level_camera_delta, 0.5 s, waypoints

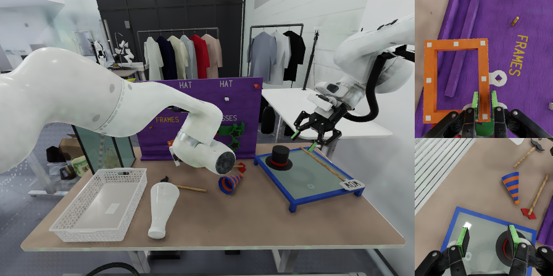R 312 337 547, -60 78 -17, -52 -22 83, 60. L -93 390 713, -39 24 89, -26 -95 14, 17. Camera 558, -2 48 88, 100 4 0

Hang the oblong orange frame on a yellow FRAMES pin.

R506508498507487498499 L500496518504503519483
